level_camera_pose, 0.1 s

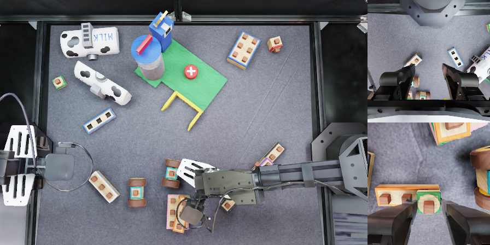R 59 809 -51, 0 100 0, -91 0 42, 30. L -316 644 -13, 3 100 0, 1 0 100, 53. Camera 844, 0 99 12, 100 0 0
R515702237500600500409500542030 L421661247503600500501500600053

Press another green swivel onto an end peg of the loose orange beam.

R515705237500600500409500541000 L421662247501600500500500600054
